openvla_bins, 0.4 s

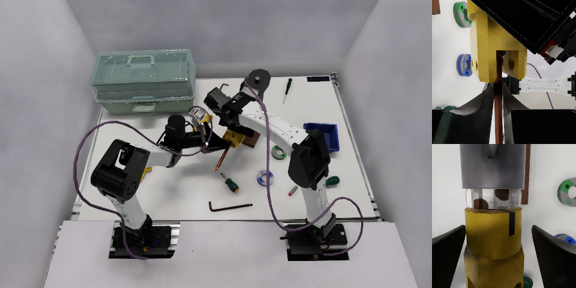R 93 -67 954, 33 -11 94, 89 37 -26, 81. L 35 2 917, 96 -13 24, 17 -39 -91, 10. Camera 946, -2 -50 -87

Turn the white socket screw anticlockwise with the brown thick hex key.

128 128 128 128 128 128 255 128 128 128 128 128 128 0
